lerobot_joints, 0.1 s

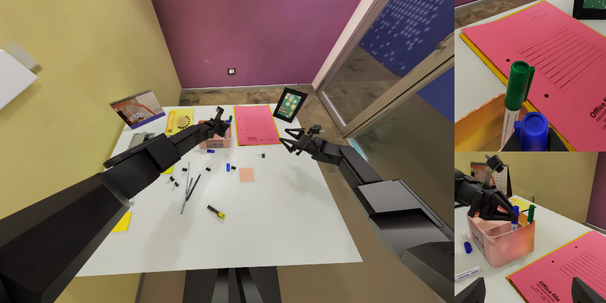R joints -15 33 14 -65 -16 56 -20, 568 -230 199, 57 82 -7, 82 -57 0, 60. L joints 41 -14 -61 48 47 -12 -7, 699 30 121, 64 -61 -47, -64 -76 11, 17. Torso joints 20. Base. Camera 219 26 661, 50 1 -87, 0 -100 0
{"right_j1.pos": -14.7, "right_j2.pos": 33.5, "right_j3.pos": 13.8, "right_j4.pos": -65.1, "right_j5.pos": -16.2, "right_j6.pos": 55.8, "right_j7.pos": -20.0, "right_grip.pos": 60, "left_j1.pos": 40.6, "left_j2.pos": -14.3, "left_j3.pos": -60.7, "left_j4.pos": 48.0, "left_j5.pos": 47.3, "left_j6.pos": -11.5, "left_j7.pos": -6.6, "left_grip.pos": 17, "t1.pos": 19.9, "forward.pos": 0.0, "left.pos": 0.0, "turn_left.pos": 0.0}

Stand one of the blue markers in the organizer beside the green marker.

{"right_j1.pos": -14.7, "right_j2.pos": 33.5, "right_j3.pos": 13.8, "right_j4.pos": -65.1, "right_j5.pos": -16.2, "right_j6.pos": 55.8, "right_j7.pos": -20.0, "right_grip.pos": 60, "left_j1.pos": 40.6, "left_j2.pos": -13.9, "left_j3.pos": -60.9, "left_j4.pos": 46.4, "left_j5.pos": 47.1, "left_j6.pos": -11.9, "left_j7.pos": -6.0, "left_grip.pos": 2, "t1.pos": 19.9, "forward.pos": 0.0, "left.pos": 0.0, "turn_left.pos": 0.0}
